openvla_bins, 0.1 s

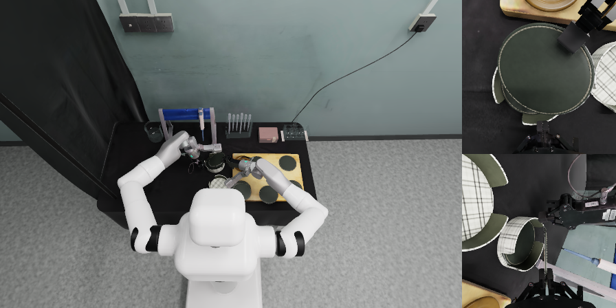R -41 38 1382, -73 -14 67, -43 -66 -62, 4. L -158 60 1437, 25 43 87, 18 86 -48, 0. Camera 1329, 2 -49 -87

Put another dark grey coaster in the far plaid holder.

127 128 129 128 128 128 0 128 128 128 128 128 128 0
